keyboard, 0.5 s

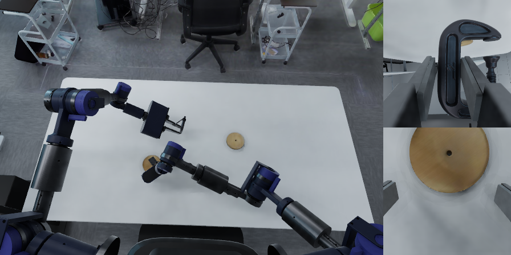R -150 1188 359, -22 94 26, 79 1 61, 90. L -47 1124 534, 86 48 -17, 25 -11 96, 23. Camera 1236, 1 90 44, 100 -1 0

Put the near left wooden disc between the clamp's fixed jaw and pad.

R> a1 f5 s1 L> x23
